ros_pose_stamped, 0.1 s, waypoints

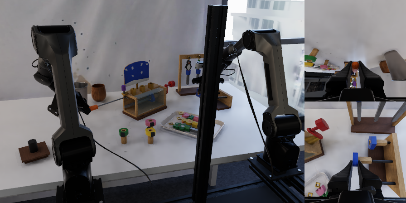R 507 -263 84, 50 17 -85, 14 -98 -11, 14. L 380 285 91, 33 -49 -80, 85 52 3, 18. Camera -578 232 528, 90 -20 -40, -22 -98 0
right_pose: {position: {x: 0.5068, y: -0.2630, z: 0.0836}, orientation: {x: -0.961, y: -0.054, z: -0.262, w: 0.072}}
right_gripper: {position: 0.0137}
left_pose: {position: {x: 0.3801, y: 0.2847, z: 0.0912}, orientation: {x: 0.467, y: 0.827, z: -0.141, w: 0.279}}
left_gripper: {position: 0.0177}

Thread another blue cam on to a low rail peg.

right_pose: {position: {x: 0.5045, y: -0.2637, z: 0.0804}, orientation: {x: -0.962, y: -0.054, z: -0.257, w: 0.072}}
right_gripper: {position: 0.0000}
left_pose: {position: {x: 0.3900, y: 0.2749, z: 0.0881}, orientation: {x: 0.463, y: 0.831, z: -0.139, w: 0.276}}
left_gripper: {position: 0.0000}
